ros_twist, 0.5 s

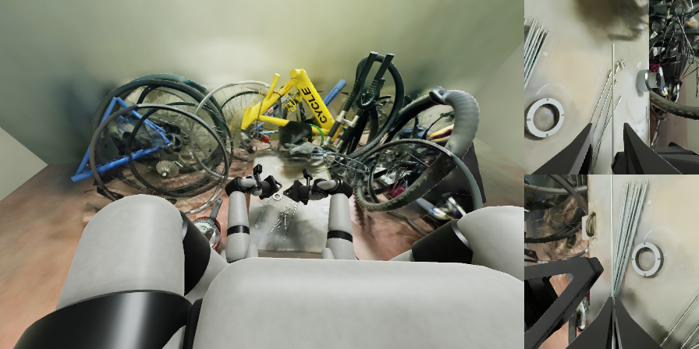R 520 -31 346, 44 66 -61, -1 -68 -74, 1. L 549 -2 351, 50 -68 -53, 0 -62 79, 23. Base. Camera 66 64 935, 69 1 -72, 3 -100 0

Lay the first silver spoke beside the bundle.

right_twist: {linear: {x: 0.000, y: 0.000, z: -0.001}, angular: {x: 0.00, y: 0.00, z: 0.00}}
right_gripper: {position: 0.000}
left_twist: {linear: {x: 0.004, y: -0.003, z: 0.006}, angular: {x: -0.01, y: -0.01, z: 0.00}}
left_gripper: {position: 0.024}
cmd_vel: {linear: {x: 0.000, y: 0.000}, angular: {z: 0.000}}
